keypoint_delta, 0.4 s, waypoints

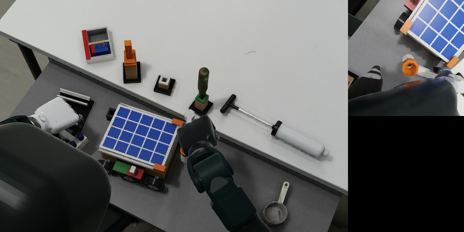R 39 1117 449, -15 99 0, -27 -4 96, 82, tips -22 78 172, -22 179 184, -35 84 132, -58 91 125, -76 101 110. L -269 1215 531, 24 96 -17, 62 -2 78, 13, tips 35 86 176, 44 139 192, 45 88 133, 67 94 123, 84 103 107. Camera 1214, 0 90 44, 100 0 0

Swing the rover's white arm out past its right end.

R558503515492498501509501496t500500500i500500500 L516521474432512531449511551t500500500i500500500
